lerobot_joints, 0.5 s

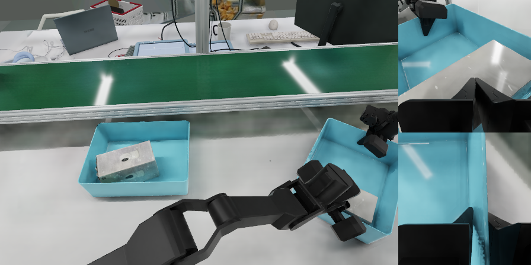R joints -78 162 129 -54 -23 -78, 496 -497 52, 21 33 -92, 80 -60 -4, 1. L joints -17 169 130 9 -2 9, 281 -326 110, 37 -78 -50, -93 -34 -15, 0. Camera -20 26 715, 66 1 -75, -2 -100 -3
{"right_j1.pos": -77.9, "right_j2.pos": 162.3, "right_j3.pos": 128.7, "right_j4.pos": -53.6, "right_j5.pos": -23.0, "right_j6.pos": -77.7, "right_grip.pos": 1, "left_j1.pos": -17.4, "left_j2.pos": 168.6, "left_j3.pos": 129.9, "left_j4.pos": 8.5, "left_j5.pos": -2.1, "left_j6.pos": 9.0, "left_grip.pos": 0}

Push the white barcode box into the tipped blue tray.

{"right_j1.pos": -77.8, "right_j2.pos": 164.1, "right_j3.pos": 130.9, "right_j4.pos": -55.8, "right_j5.pos": -23.2, "right_j6.pos": -77.7, "right_grip.pos": 0, "left_j1.pos": -17.3, "left_j2.pos": 169.2, "left_j3.pos": 129.8, "left_j4.pos": 8.1, "left_j5.pos": -1.9, "left_j6.pos": 9.1, "left_grip.pos": 0}
